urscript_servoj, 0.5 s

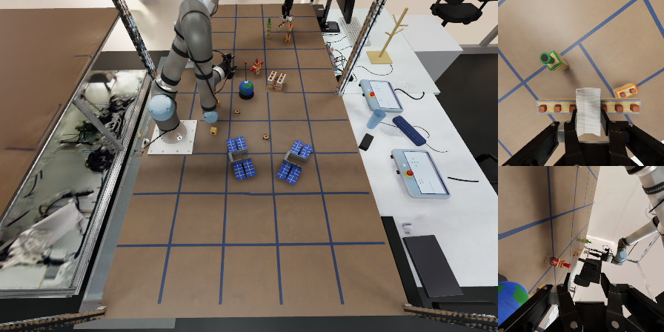R joints 103 -55 147 -255 -41 -119, 342 49 191, 43 88 -20, -14 29 95, 55. L joints -59 -130 -65 -74 90 -116, 717 641 158, 0 0 -100, 56 83 1, 43. Camera 434 -1131 991, -1 49 -87, 100 -1 -1
servoj([1.7982, -0.9568, 2.5726, -4.4476, -0.7072, -2.0781]) # right
rq_move(94) # right
servoj([-1.0327, -2.2640, -1.1313, -1.2960, 1.5654, -2.0160]) # left
rq_move(130) # left

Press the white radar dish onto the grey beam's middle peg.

servoj([-1.0268, -2.4505, -0.9140, -1.3297, 1.5700, -2.3840]) # left
rq_move(246) # left
